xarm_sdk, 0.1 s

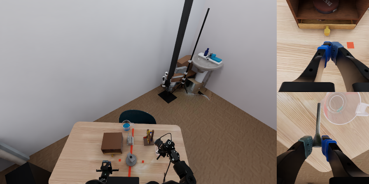R 280 -255 188, 3 6 -100, 74 -67 -2, 16. L 224 162 102, 82 3 -57, 4 -100 1, 1. Camera -54 -70 1204, 71 1 -71, 2 -100 1
right.set_servo_cartesian([280.4, -254.8, 188.3, -179.1, -3.8, 47.9])
right.set_gripper_position(146)
left.set_servo_cartesian([224.1, 162.3, 101.6, 179.3, -55.4, 3.1])
left.set_gripper_position(12)

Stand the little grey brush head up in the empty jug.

right.set_servo_cartesian([298.5, -263.2, 194.4, -179.2, -0.9, 45.6])
right.set_gripper_position(0)
left.set_servo_cartesian([224.2, 162.4, 101.6, 179.3, -55.4, 3.1])
left.set_gripper_position(13)
